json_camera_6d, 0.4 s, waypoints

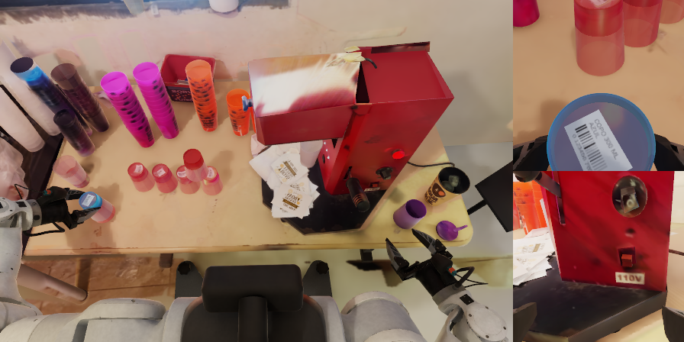R 397 186 873, -36 -66 66, 93 -31 20, 80. L -513 99 993, 53 -9 85, 67 65 -35, 58. Camera 1015, -1 -47 -88
{"right": {"position": [0.397, 0.186, 0.873], "rotation": [-0.069, -0.687, -0.724, 0.929, -0.308, 0.204], "gripper": 0.080}, "left": {"position": [-0.513, 0.099, 0.993], "rotation": [0.521, -0.752, -0.403, 0.671, 0.653, -0.351], "gripper": 0.058}}

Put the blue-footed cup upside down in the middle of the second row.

{"right": {"position": [0.397, 0.186, 0.873], "rotation": [-0.069, -0.687, -0.724, 0.929, -0.308, 0.204], "gripper": 0.080}, "left": {"position": [-0.513, 0.092, 0.980], "rotation": [0.521, -0.753, -0.403, 0.672, 0.653, -0.350], "gripper": 0.046}}
